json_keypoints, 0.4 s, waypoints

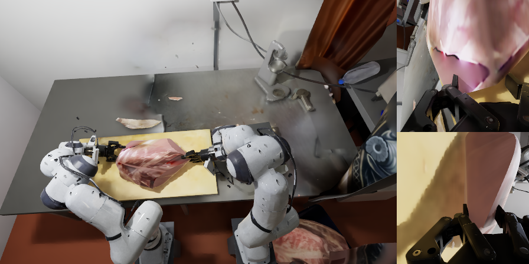R 412 92 98, 3 94 -35, 3 35 94, 43. L 492 475 69, 8 -89 -44, -53 34 -78, 74. Camera -90 0 1253, 51 0 -86, -5 -100 -3
{"right": {"points": [408.5, -20.3, 140.0, 411.4, 81.3, 68.7, 413.0, 103.2, 128.1]}, "left": {"points": [482.2, 581.9, 122.2, 466.9, 490.5, 32.7, 516.5, 458.7, 106.0]}}

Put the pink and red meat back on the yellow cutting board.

{"right": {"points": [410.9, -15.3, 131.4, 414.1, 92.9, 77.9, 414.3, 102.0, 103.2]}, "left": {"points": [479.1, 581.7, 118.4, 471.8, 482.5, 45.8, 500.8, 464.1, 88.9]}}
